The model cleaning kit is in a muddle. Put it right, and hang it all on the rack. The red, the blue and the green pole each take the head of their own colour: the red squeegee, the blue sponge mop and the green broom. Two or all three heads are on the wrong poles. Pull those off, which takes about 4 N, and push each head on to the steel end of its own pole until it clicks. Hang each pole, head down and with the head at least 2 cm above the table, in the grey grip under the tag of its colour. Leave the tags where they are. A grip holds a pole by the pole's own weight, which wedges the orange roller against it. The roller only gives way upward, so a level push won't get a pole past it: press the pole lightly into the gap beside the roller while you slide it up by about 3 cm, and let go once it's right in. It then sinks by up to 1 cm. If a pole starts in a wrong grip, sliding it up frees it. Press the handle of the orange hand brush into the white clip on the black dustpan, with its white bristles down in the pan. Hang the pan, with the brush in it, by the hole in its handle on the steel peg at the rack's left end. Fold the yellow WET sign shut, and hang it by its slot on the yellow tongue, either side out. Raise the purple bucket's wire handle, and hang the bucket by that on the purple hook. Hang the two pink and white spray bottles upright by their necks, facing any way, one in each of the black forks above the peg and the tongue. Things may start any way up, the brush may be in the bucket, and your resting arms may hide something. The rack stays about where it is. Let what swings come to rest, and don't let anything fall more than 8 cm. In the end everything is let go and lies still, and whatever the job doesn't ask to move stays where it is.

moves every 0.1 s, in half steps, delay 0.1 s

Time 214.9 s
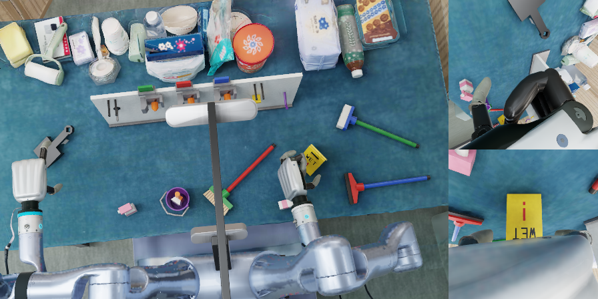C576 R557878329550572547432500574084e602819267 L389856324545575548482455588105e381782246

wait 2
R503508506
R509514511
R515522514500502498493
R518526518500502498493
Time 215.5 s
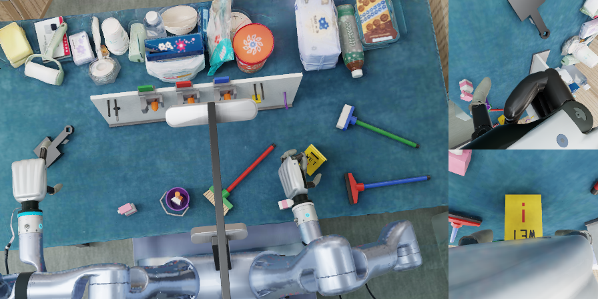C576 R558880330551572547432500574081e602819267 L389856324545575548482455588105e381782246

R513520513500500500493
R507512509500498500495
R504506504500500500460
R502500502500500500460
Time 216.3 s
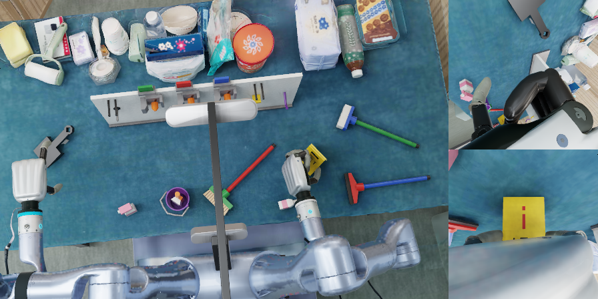C576 R561884333551572547433500574057e601819269 L389856324545575548482455588105e381782246

R500480502
R484468515502486498490
R467462525504472498490
R436472542508450497490
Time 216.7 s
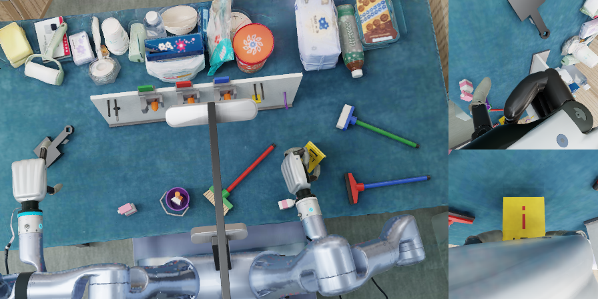C576 R558879335548572550428500569057e603815272 L389856324545575548482455588105e381782246

R414484556511434495490
R407488563513428493490
R405488565513426491490
R409488565515430491490
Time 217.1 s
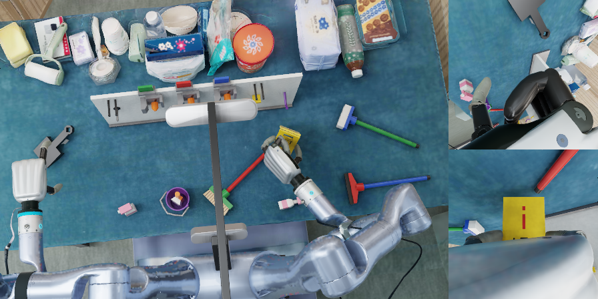C576 R541876346520568571405496531057e602805288 L389856324545575548482455588105e381782246

R415488564517434492490
R440490556523454494490
R459492548526472497490
R476502536524488500490
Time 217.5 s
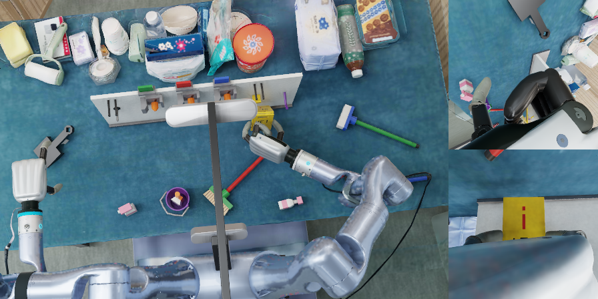C576 R527874359493558581400500492057e591803302 L389856324545575548482455588105e381782246

R488500535524496502490
R493502525518498504490
R496500518512500503490
R497500506
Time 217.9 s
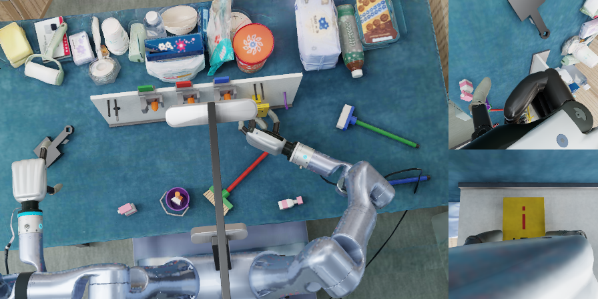C576 R524875366490545589401500488057e585811301 L389856324545575548482455588105e381782246

hold
hold
hold
R499500508
R498500516
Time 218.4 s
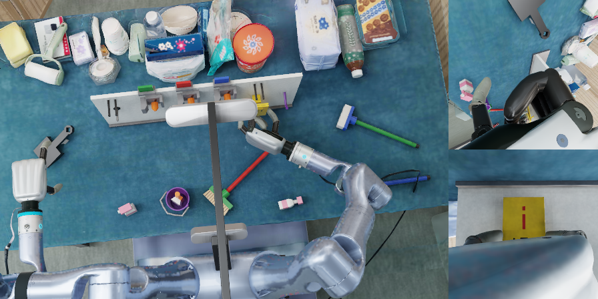C576 R524875366490544589401500489057e583813301 L389856324545575548482455588105e381782246

R496498524
R495498528
R496504524
R496508518
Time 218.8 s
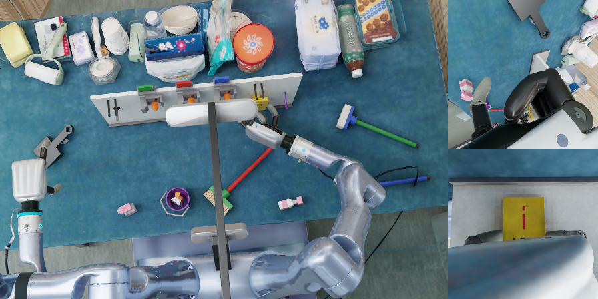C576 R524875371490544589401500489057e581815301 L389856324545575548482455588105e381782246

R495508508
R496500502
hold
hold
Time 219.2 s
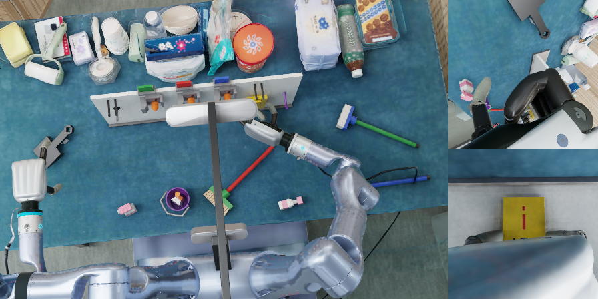C576 R523876372489544589401499488057e578818300 L389856324545575548482455588105e381782246

hold
hold
R500500502502500500516
R500500502502500500516
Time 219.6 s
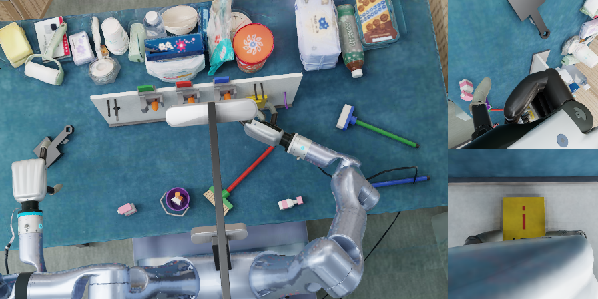C576 R523876372489544589401500488057e578818300 L389856324545575548482455588105e381782246

R502500502500500500512
R500500500500500500505
hold
hold
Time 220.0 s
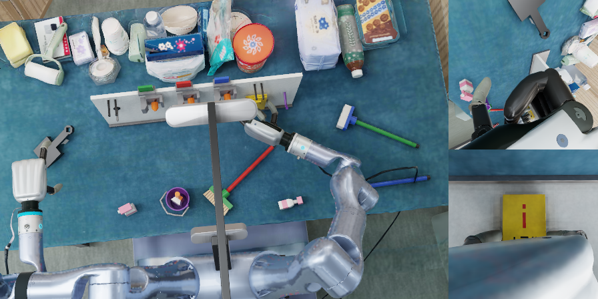C576 R523876373489543590401500488060e578818300 L389856324545575548482455588105e381782246

hold
R501496486500500500508
R503490474500500500508
R509484469498500502506
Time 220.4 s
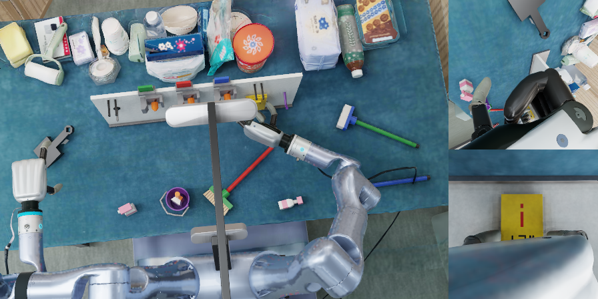C576 R523875370489543590401500488063e580817300 L389856324545575548482455588105e381782246

R510482465498502500505
R516492463489510505500
R521502466481516512500
R538510445468530523494
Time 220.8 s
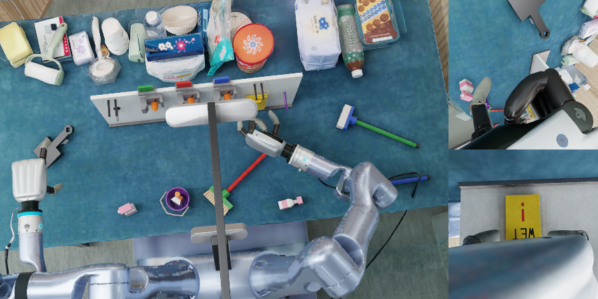C576 R525873363491547588400496492066e588810299 L389856324545575548482455588105e381782246

R548512422455542530494
R553514411448546535491
R555514411448548535493
R557516409448548535492
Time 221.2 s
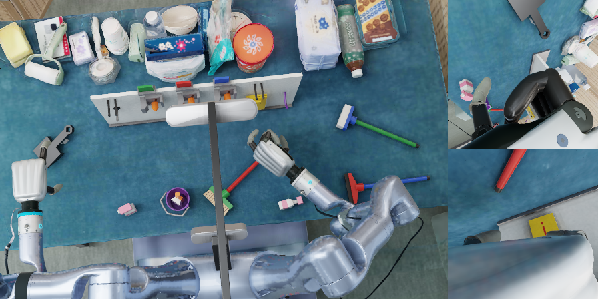C576 R532875349500568573404478520062e597809291 L389856324545575548482455588105e381782246

R555516409446548535495
R553518417446548535500
R550520421446548535500
R550524423448548533495
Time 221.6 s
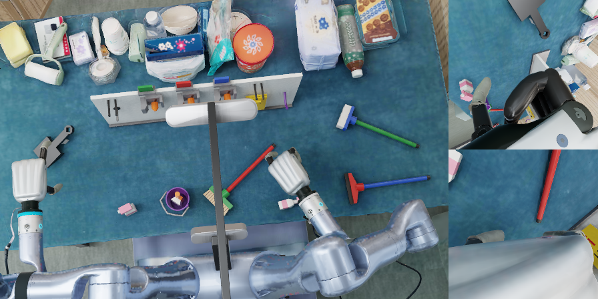C576 R544878329497593537429472565053e607806276 L389856324545575548482455588105e381782246

R548524424448548533495
R548522426448546533500
R545522428448544533500
R536518445462532522500
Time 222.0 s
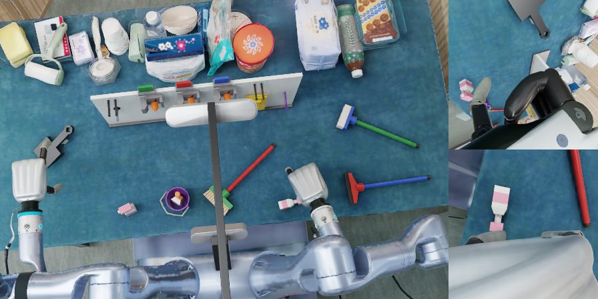C576 R553883314478597504462488592047e612801268 L389856324545575548482455588105e381782246

R526512464477522514500
R512504483489510507500
R505502494
hold
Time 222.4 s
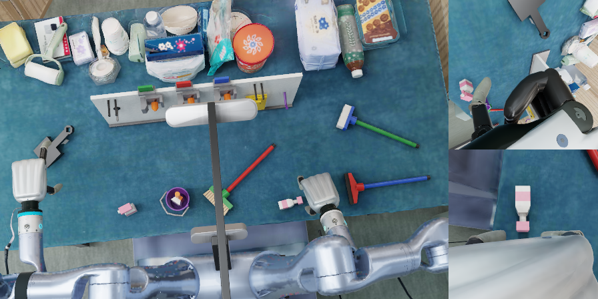C576 R557885307469595493476499597047e614796266 L389856324545575548482455588105e381782246

hold
R496510498
R494518497
R490530497500500500491
R488536495500502500491
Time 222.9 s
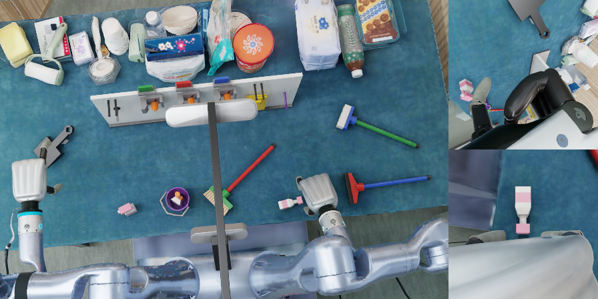C576 R556888307469595493475499597044e614798266 L389856324545575548482455588105e381782246

R490528495498502500491
R496516500500500500495
R498508502500500500471
R498502500500500500473
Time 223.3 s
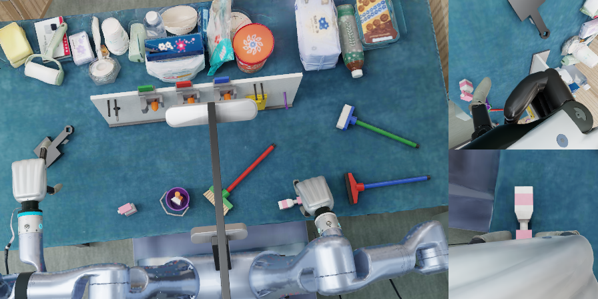C576 R555892307469595492476500597025e612803265 L389856324545575548482455588105e381782246

R498500500500500500487
R498500500500500500487
R500500500500500500487
R500490500
R500478500
R492454515511490493490
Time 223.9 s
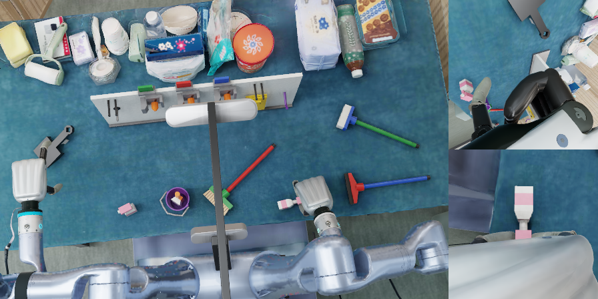C576 R554891306469595492476500597018e612803265 L389856324545575548482455588105e381782246

R485438529521480486490
R469428551536466478490
R461428564545456468490
R455424570549452469490
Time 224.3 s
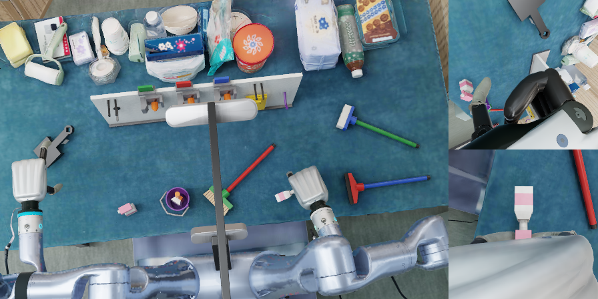C576 R550879314484598507457487589018e612800269 L389856324545575548482455588105e381782246

R453424570549452471490
R457426572550452467490
R457426572550452467490
R457424572550450467490
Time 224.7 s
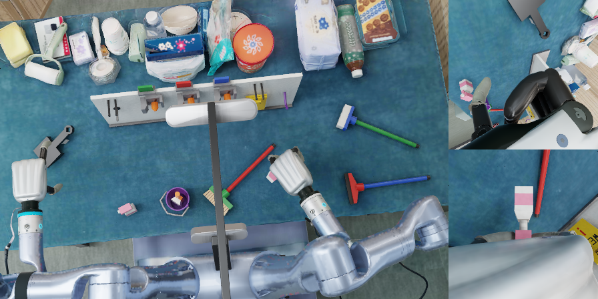C576 R542865327498594535428475565018e611797278 L389856324545575548482455588105e381782246

R457424572552450465490
R456424574552450465490
R456426574552450465490
R460438580550454467490
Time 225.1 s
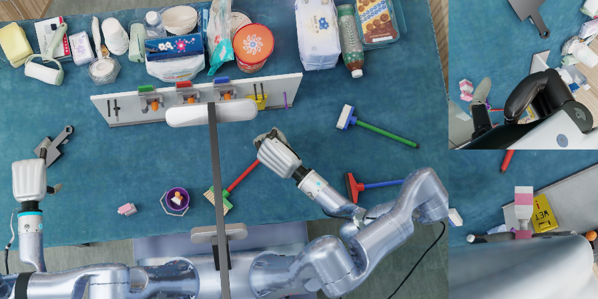C576 R532848344500572569404481520018e606783292 L389856324545575548482455588105e381782246

R461452587545458468490
R471472571532470477490
R481484552521480486490
R489496525509490493490
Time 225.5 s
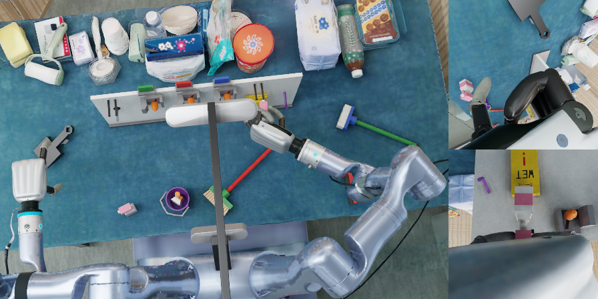C576 R526840359492552585400498492018e599775301 L389856324545575548482455588105e381782246

R495496506
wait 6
R498496500
R496496496
R496494498
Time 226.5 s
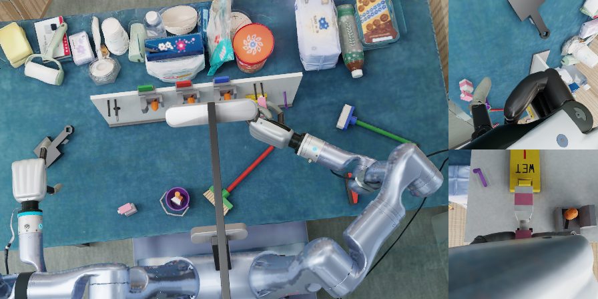C576 R525840361490550586401500489018e598774303 L389856324545575548482455588105e381782246

hold
R502498504
R501500506
R501500506
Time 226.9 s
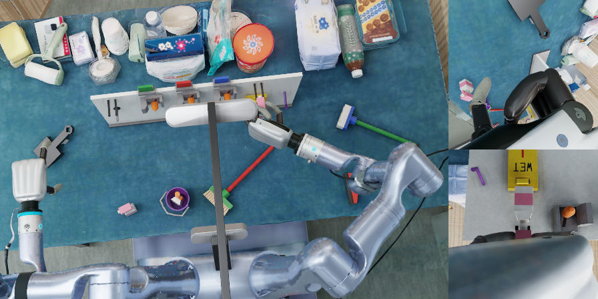C576 R524839361490550586401500489018e598774303 L389856324545575548482455588105e381782246

hold
hold
hold
R499500508
R498502516500498498490
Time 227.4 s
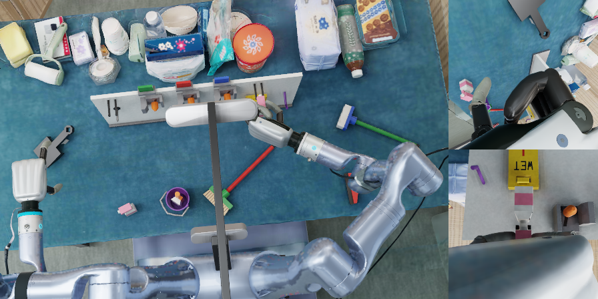C576 R524839362490550586401500489018e597774303 L389856324545575548482455588105e381782246

R498500524
R495500526
R495500526
R495500526
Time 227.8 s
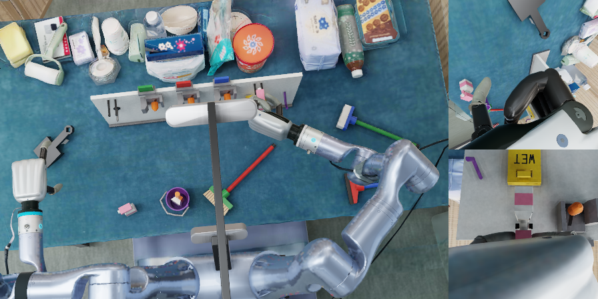C576 R524839367490550586401501488018e596774305 L389856324545575548482455588105e381782246

R496504520
R497508514
R499506506
hold
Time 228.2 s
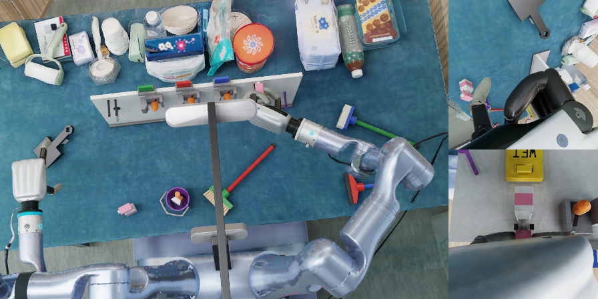C576 R524840370490550586401501488018e594775306 L389856324545575548482455588105e381782246

hold
hold
R498500498500500498516
R498500500500500498516
R500500500500500500511
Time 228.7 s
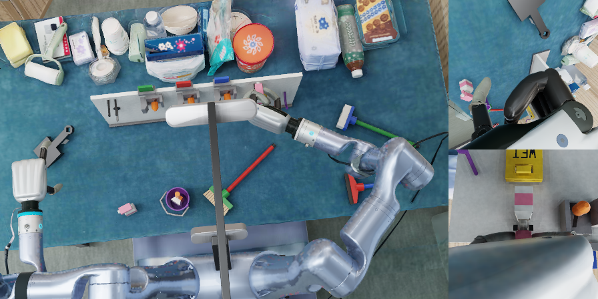C576 R523840370490550586401501488019e594775306 L389856324545575548482455588105e381782246

hold
hold
hold
R501494488500500500508
R502488478500500500508
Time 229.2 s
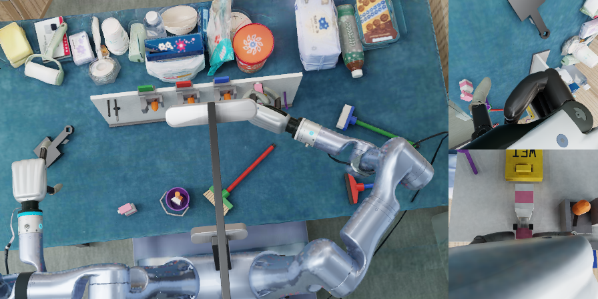C576 R523840370490550586401501488021e594775306 L389856324545575548482455588105e381782246

R505482470500500500506
R508478465500500500505
R493496467488504503500 L495516514495494491491
R481516470475508506500 L489534529492486483491
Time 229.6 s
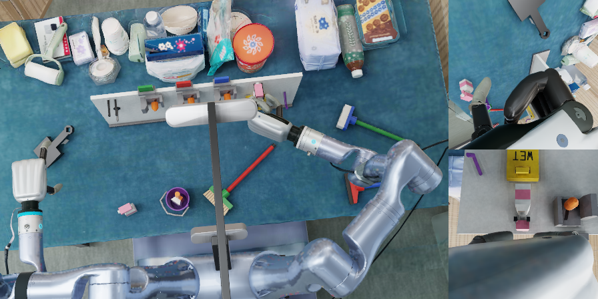C576 R523837363490551585401500488026e596771304 L388857325546575548480456588104e381783247

R456536455455514510500 L484564557483474468474
R436548439438520516500 L478588578476466455478
R425554428430520519500 L481596589475464451471
R425560426426520519500 L481596591477464453479
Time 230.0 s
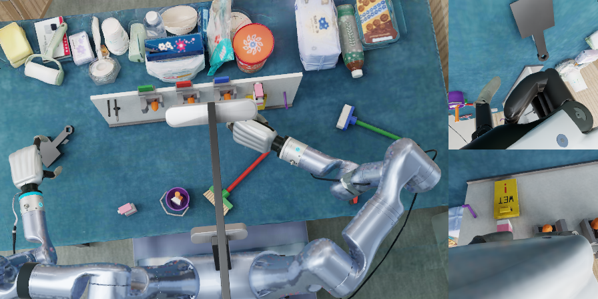C576 R515843355493573568400491499027e595770304 L383869334552570548457473586073e381786253

R423558426426520519500 L489570569483474464485
R423558426428522519500 L495546548488484477492
R423558426428522519500 L496522524493492489500
R421560424426520519500 L501506508
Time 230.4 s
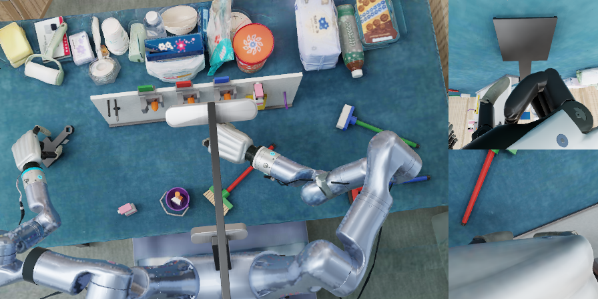C576 R498857338486598516405482526027e587776311 L380884348560562551435499576042e385792265

R423558426428520517500
R425558428430520517500
R425558428430520517500
R427556428432520517500
